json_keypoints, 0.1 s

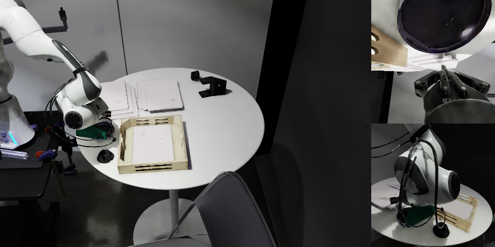R 437 5 60, 6 84 -54, -99 12 7, 2. Camera 828 -1202 1006, 0 76 -65, 100 0 0
{"arm": {"points": [430.1, -95.1, 124.8, 448.1, 4.2, 58.9, 426.2, 6.8, 60.5]}}

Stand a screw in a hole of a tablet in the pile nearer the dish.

{"arm": {"points": [430.3, -93.9, 111.6, 448.0, 5.2, 45.5, 426.8, 7.7, 47.1]}}
